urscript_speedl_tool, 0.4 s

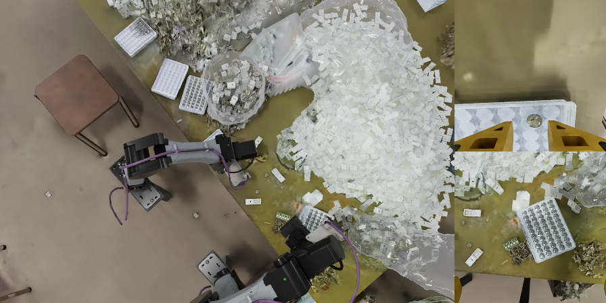R 224 1036 -33, 36 86 36, 69 1 -72, 93. L -5 1332 212, 2 100 1, -79 2 -62, 19. Camera 1357, 0 98 19, 100 0 0

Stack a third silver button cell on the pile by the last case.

speedl(in_tool([0.000, 0.000, 0.000, 0.00, 0.00, 0.00]), a=5) # right
rq_move(0) # right
speedl(in_tool([-0.004, 0.004, 0.016, -0.03, -0.02, 0.00]), a=5) # left
rq_move(205) # left
